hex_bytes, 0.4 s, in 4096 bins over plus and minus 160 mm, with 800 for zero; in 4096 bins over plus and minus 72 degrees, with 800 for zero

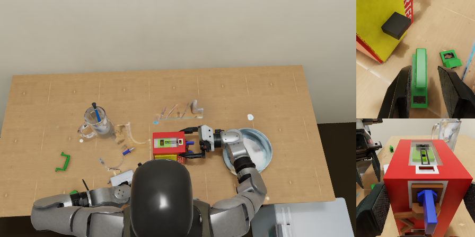R 18 930 303, -99 12 -4, -4 2 100, 72. L -55 988 190, 65 65 40, 54 -2 -84, 29. Camera 1046, 1 92 39, 100 -1 0

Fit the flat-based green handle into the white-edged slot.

8008008008008008009CF7A980C8AC802801803A8A
